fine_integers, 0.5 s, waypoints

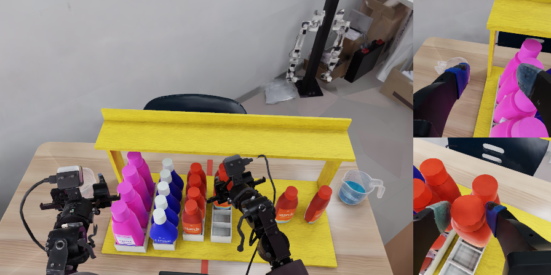R 413 -46 203, 79 38 -48, 44 -90 0, 34. L 322 280 312, 93 18 -31, 19 -98 0, 48. Camera -79 -25 940, 65 4 -76, 5 -100 0
41346,-4610,20254,-24633,-5713,-14522,3385,32220,27954,31216,-24447,-2375,-17767,4848

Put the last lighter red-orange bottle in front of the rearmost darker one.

41303,-4557,18185,-24705,-5699,-14411,0,32220,27957,31224,-24440,-2360,-17785,4940
